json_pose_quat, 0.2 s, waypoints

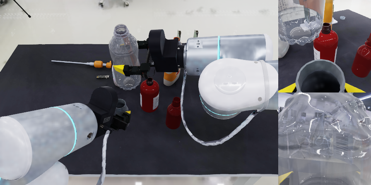R 615 54 285, 28 94 -19, 95 -24 19, 73. L 520 69 152, 65 -43 -63, -55 -84 0, 47. Camera 116 19 689, 67 -2 -75, -5 -100 -2
{"right": {"position": [0.615, 0.054, 0.285], "rotation": [0.329, -0.568, -0.521, -0.545], "gripper": 0.073}, "left": {"position": [0.520, 0.069, 0.152], "rotation": [0.123, 0.864, -0.258, 0.414], "gripper": 0.047}}

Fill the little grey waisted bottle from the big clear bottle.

{"right": {"position": [0.601, 0.061, 0.261], "rotation": [0.250, -0.513, -0.576, -0.585], "gripper": 0.031}, "left": {"position": [0.522, 0.070, 0.175], "rotation": [0.125, 0.861, -0.256, 0.422], "gripper": 0.003}}
